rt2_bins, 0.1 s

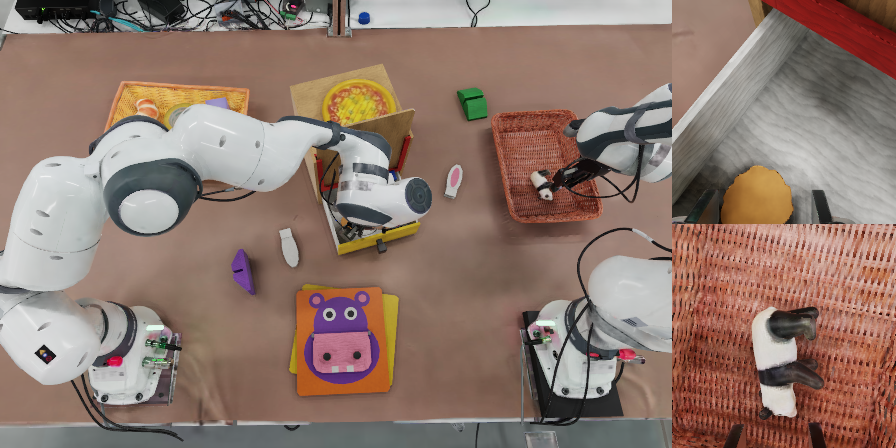R 357 -566 91, -4 13 -99, 25 -96 -14, 38. L 290 -15 26, 21 35 -91, 79 -62 -6, 56. Camera -98 23 1034, 35 0 -94, -1 -100 -1

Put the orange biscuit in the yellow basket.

0 128 128 128 128 128 128 138 128 128 128 128 128 128 87
